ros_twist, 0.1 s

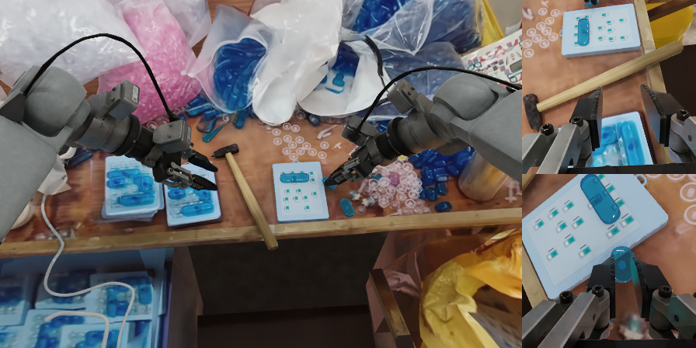R 640 -131 22, 11 56 -82, 82 -52 -24, 16. L 604 91 103, 1 -68 -74, -100 2 -4, 32. Camera 103 40 837, 57 -4 -82, -7 -100 0

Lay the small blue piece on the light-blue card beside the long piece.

right_twist: {linear: {x: -0.002, y: 0.029, z: 0.103}, angular: {x: 0.00, y: 0.00, z: 0.00}}
right_gripper: {position: 0.006}
left_twist: {linear: {x: 0.000, y: 0.000, z: 0.000}, angular: {x: 0.00, y: 0.00, z: 0.00}}
left_gripper: {position: 0.032}
